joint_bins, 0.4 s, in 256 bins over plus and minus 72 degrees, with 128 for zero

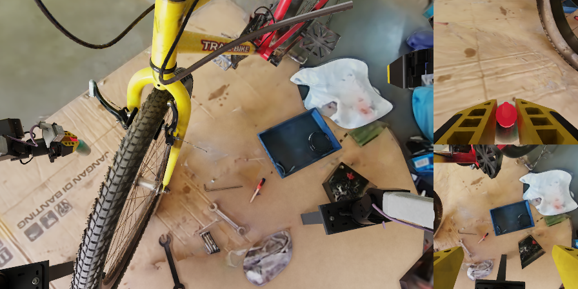R joints -11 73 93 -83 -7 -12, 262 -490 645, 47 4 -88, 4 -100 -2, 94. L joints 7 165 81 10 60 65, 421 366 145, 24 -84 -49, -94 -33 10, 19. Camera 38 1 1061, 30 -14 -94, -19 -98 9

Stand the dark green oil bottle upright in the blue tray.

136 116 115 132 124 129 255 128 110 111 123 128 132 18
